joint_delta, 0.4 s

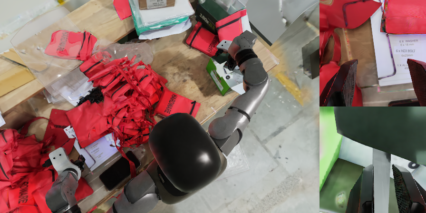R joints -69 -83 75 38 29 55 72, 215 -400 100, -7 -1 -100, 28 -96 -1, 17. L joints 30 78 47 -17 -90 70 5, 210 323 110, 50 0 -87, 1 -100 0, 50. Camera 24 53 876, 25 -13 -96, -52 -86 -2

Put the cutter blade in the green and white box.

R660505351549724519267483 L500500500500500500500501
